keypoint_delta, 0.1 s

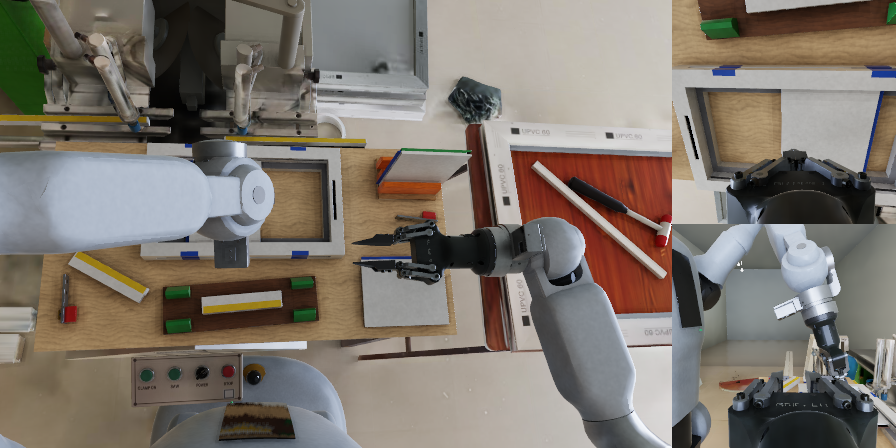R 148 699 159, -100 0 -5, -5 0 100, 26. L -13 809 272, 9 95 31, -99 11 -3, 0. Camera 1068, 15 95 27, 99 -16 0

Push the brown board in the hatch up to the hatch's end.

R500500500500500504500500495 L517501498492498506493500506
